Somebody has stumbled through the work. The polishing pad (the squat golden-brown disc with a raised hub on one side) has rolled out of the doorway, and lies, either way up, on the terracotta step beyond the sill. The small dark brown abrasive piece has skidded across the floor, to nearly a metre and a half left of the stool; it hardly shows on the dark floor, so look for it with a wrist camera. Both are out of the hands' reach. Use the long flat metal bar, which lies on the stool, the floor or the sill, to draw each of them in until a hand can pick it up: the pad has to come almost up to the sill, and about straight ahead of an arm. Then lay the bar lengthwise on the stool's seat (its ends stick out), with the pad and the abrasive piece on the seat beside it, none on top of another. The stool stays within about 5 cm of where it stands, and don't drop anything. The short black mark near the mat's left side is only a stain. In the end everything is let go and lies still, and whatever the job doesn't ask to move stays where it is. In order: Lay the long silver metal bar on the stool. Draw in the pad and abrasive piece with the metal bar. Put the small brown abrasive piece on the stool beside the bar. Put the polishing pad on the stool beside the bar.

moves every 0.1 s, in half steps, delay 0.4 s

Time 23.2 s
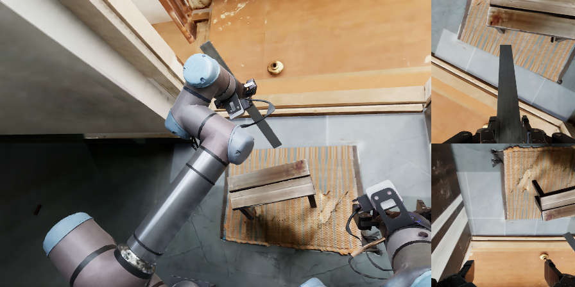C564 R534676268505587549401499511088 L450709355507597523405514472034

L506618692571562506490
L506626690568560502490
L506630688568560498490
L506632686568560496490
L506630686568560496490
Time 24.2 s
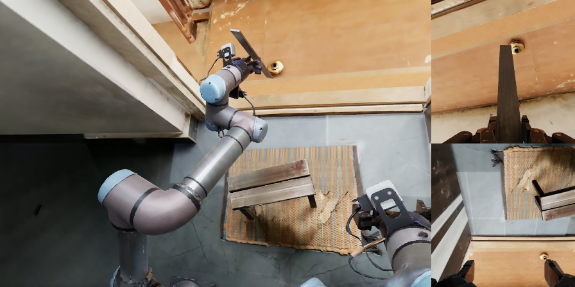C564 R534676268505587549401499511088 L453741413533562571410497544034

L502626572516512499490
L502602552508506499490
L501566532
L502540518
L501518510
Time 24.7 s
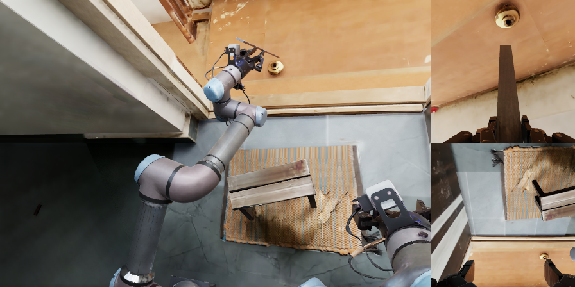C564 R534676268505587549401499511088 L454764436550543575421486560034

L501506506
hold
hold
L502496502
L502496500
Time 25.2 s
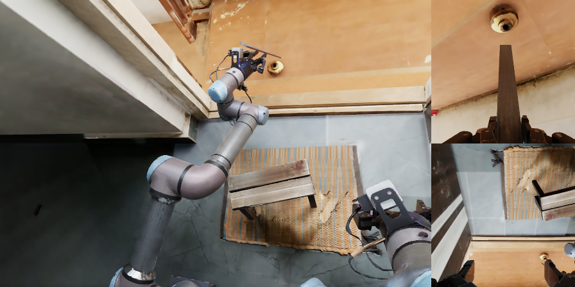C564 R534676268505587549401499511088 L454775441551542575423485561034

L502496500
L502496500
L502496500
L508506505502496500490
L517516513504494500490
L528534518506490499490
L536550523506488499490
L530560520506490499490
L523566514504492500490
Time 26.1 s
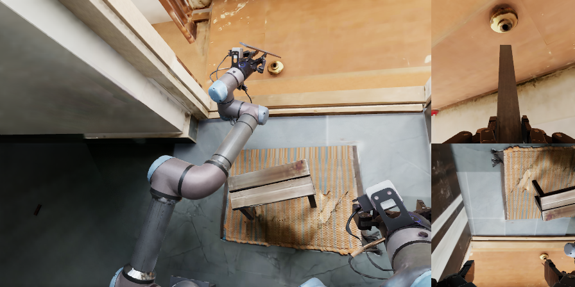C564 R534676268505587549401499511088 L454775442551541575422485561034

L510564501
L497560490
L482542475498502500490
L471526466496506502490
L460512459492510505490
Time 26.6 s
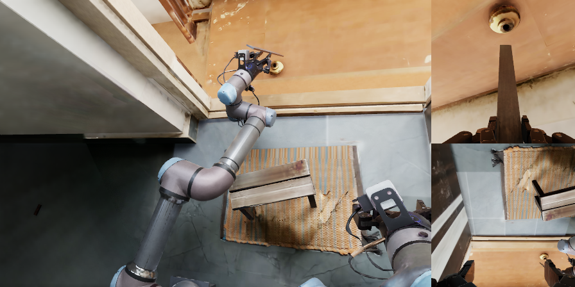C564 R534676268505587549401499511088 L458783445547539579419483557034

L452488460493514507490
L450482458491516509490
L448482456491516511490
L446480456491516511490
L446480456491514511490
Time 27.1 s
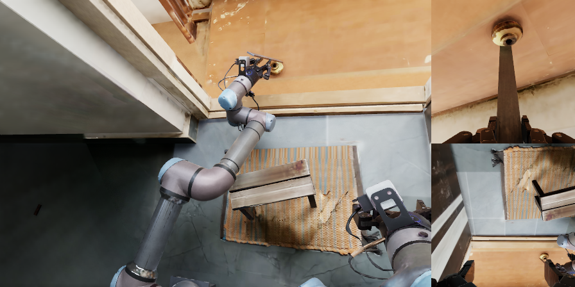C564 R534676268505587549401499511088 L456790441548541578420483558034

L446482456491514511490
L444482455489512511490
L444484455491512511490
L444484455491510509490
L444484457491510509490
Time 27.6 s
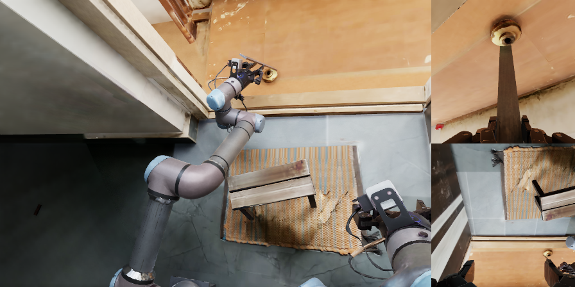C564 R534676268505587549401499511088 L448788435552547571426482565034

L444484457491510509490
L444486457491508509490
L444486457493508511490
L448488458493508509490
L451488462495506508490
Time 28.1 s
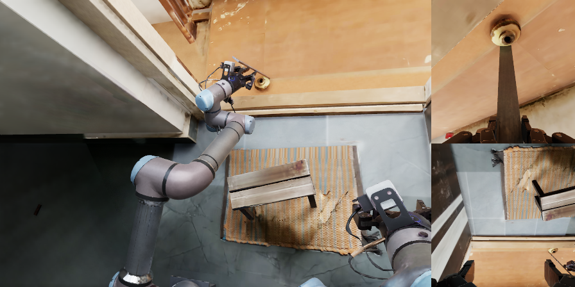C564 R534676268505587549401499511088 L440786428553554566431482570034

L463490471495506506490
L476492480496504504490
L489478491
L498464498
L503428506496492498490
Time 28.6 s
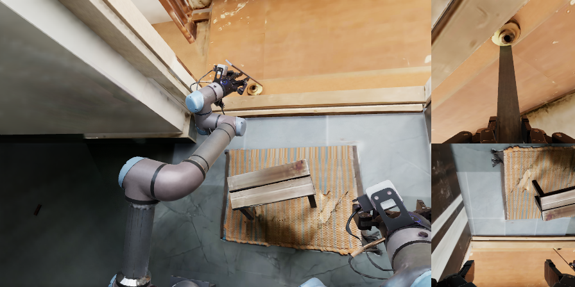C564 R534676268505587549401499511088 L432785422553559561435482574034

L503398510494486499490
L495360510482464496490
L491334511473448492490
L483328510467438491490
L478330506465434491490
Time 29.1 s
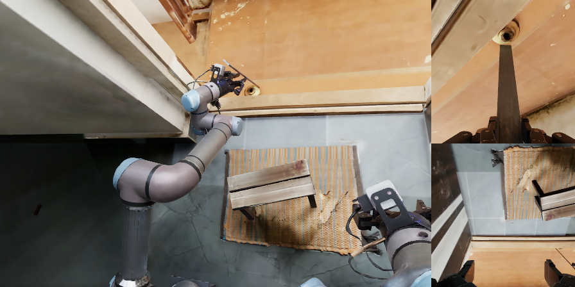C564 R534676268505587549401499511088 L430781421552561560436482575034

L482358504471444492490
L484384501475454494490
L490418501486470495490
L494448501492482497490
L498468500496490498490
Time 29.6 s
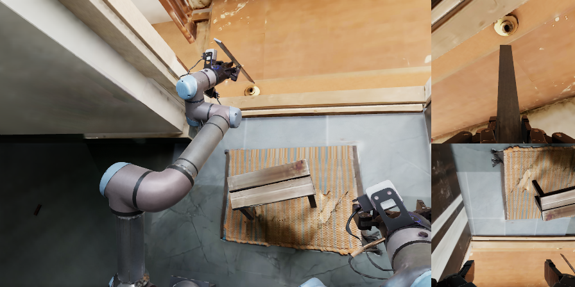C564 R534676268505587549401499511088 L428759422539568562419494558034

L500480500
L502486500
L502488500
L502490500
L502492500
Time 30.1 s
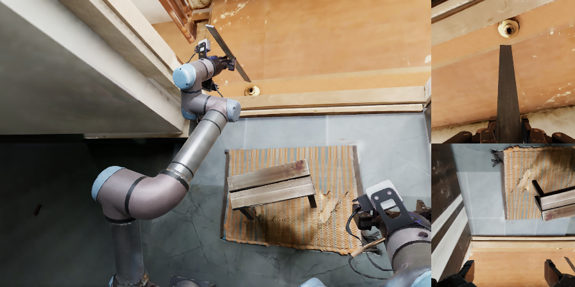C564 R534676268505587549401499511088 L426749423531572562410500544034

L502494500
hold
hold
hold
hold
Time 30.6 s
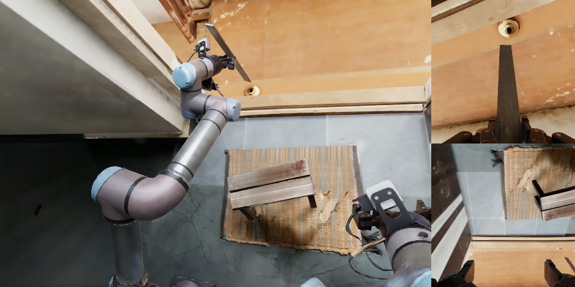C564 R534676268505587549401499511088 L426747423530572562410500543034

hold
L491500485500496500490
L484498471500494500490
L466496437498486500490
L452494408498478500490
L430490367496470500490
L414486337496462500490
L402484314496458500490
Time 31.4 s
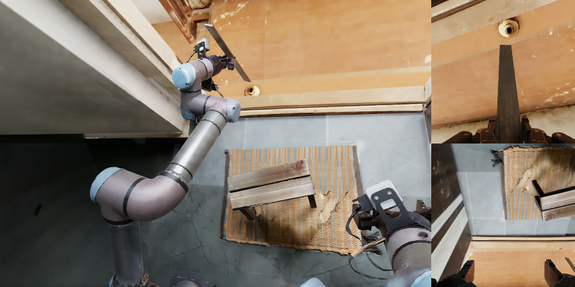C564 R534676268505587549401499511088 L426746421529572563409500542034

L394482298496454500490
L390482291496452500490
L387482287496452500490
L383484287496452500490
L380484289496452500490
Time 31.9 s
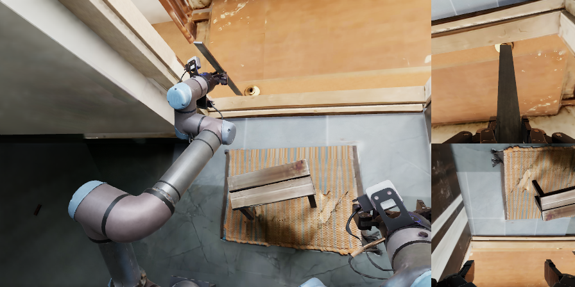C564 R534676268505587549401499511088 L416744402519573565404501527034

L370486294496452500490
L363488301498452502490
L347492312500454504490
L336496321500456504490
L321500335503458506490
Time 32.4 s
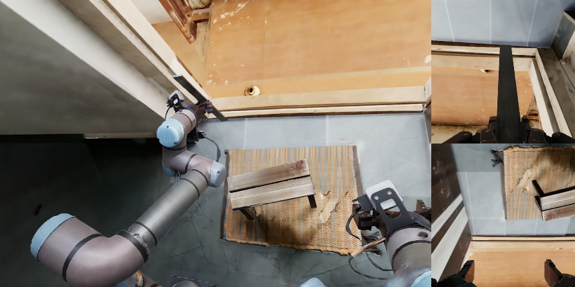C564 R534676268505587549401499511088 L399741370503575566400501503034

L312504347504458506490
L298508363507460507490
L291510377509462509490
L282512392511466511490
L277514403511468511490
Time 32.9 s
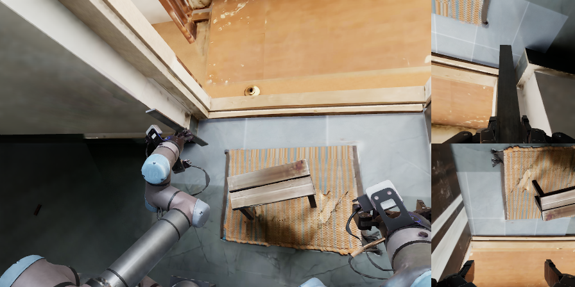C564 R534676268505587549401499511088 L376739343486574565402500479034

L272514411511470511490
L270516417511470511490
L268516419513472513490
L270518421511472513490
L270518421511472513490
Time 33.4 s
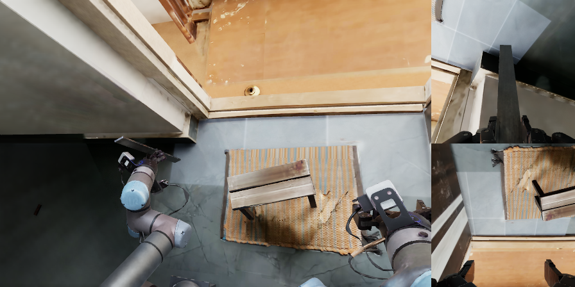C564 R534676268505587549401499511088 L345740325470570565408497461034

L270518421511472513490
L268520419511472511490
L268520419513472511490
L268518421513472511490
L268518421513472513490
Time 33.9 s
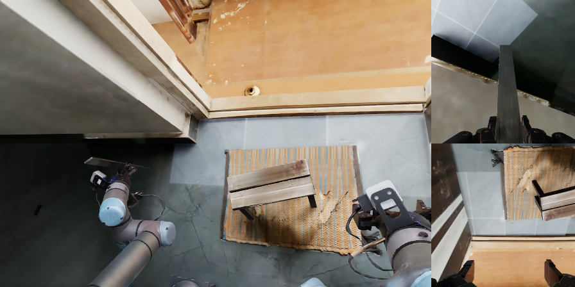C564 R534676268505587549401499511088 L310741314457563564415495448034

L268518421513472513490
L268518421513472513490
L268518421511472513490
L268518421511470511490
L270518421511470511490
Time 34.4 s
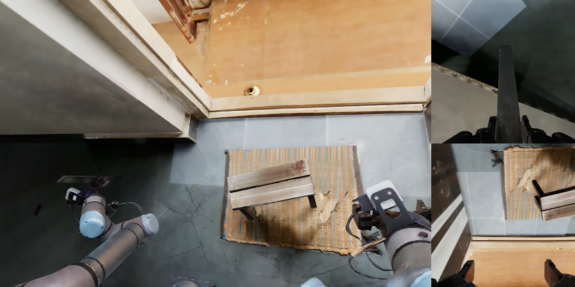C564 R534676268505587549401499511088 L276744303444556561424494435034

L270518419513470511490
L270520419513472511490
L270520419513472511490
L270520419513472511490
L270520421513472511490
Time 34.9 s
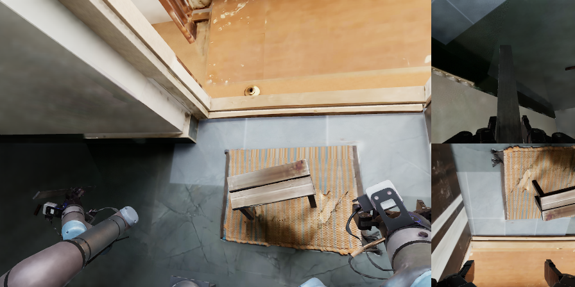C564 R534676268505587549401499511088 L241746292432548555435494424034

L270520421513472513490
L270520421511472513490
L269526427511474511490
L267530432511474509490
L269542447509478507490
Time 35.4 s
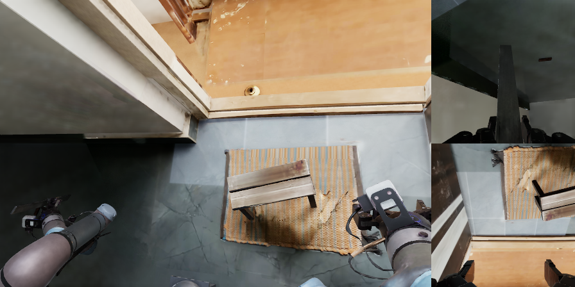C564 R534676268505587549401499511088 L206748281422540547447497415034

L268550462509480507490
L274566485506486505490
L277576503504490504490
L299580517502494502490
L317580524
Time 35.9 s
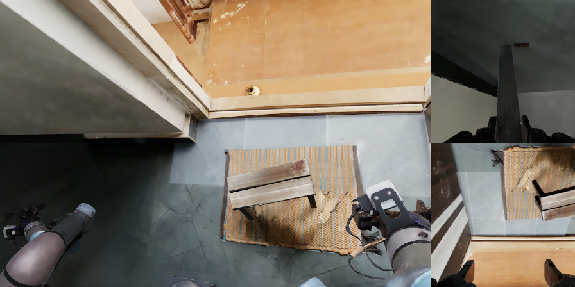C564 R534676268505587549401499511088 L171751272414532538459499409034

L355568522
L387558518
L427542510
L456528506
L478520500
